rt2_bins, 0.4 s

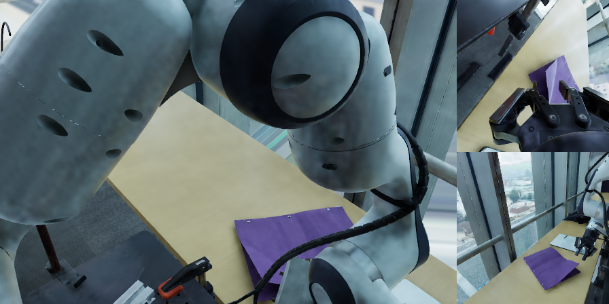R 463 38 74, 14 79 -60, 69 36 62, 48. Camera 46 -318 797, 50 63 -59, 78 -62 0

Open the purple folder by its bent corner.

0 128 128 128 128 127 128 117
